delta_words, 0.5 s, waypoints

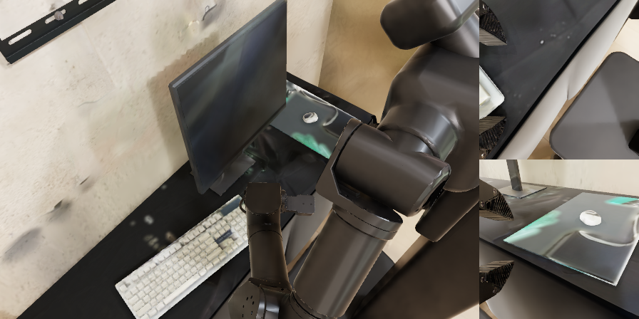R 388 999 779, -81 57 13, 56 82 -9, 51. L 59 1048 513, 5 98 21, -5 22 -98, 87. Camera 1062, -2 82 58, 100 2 0

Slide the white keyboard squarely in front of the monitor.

R right 0 tipaway 0 open 1 L left 14 up 4 away 22 ccw 3 tipleft 1 close 1
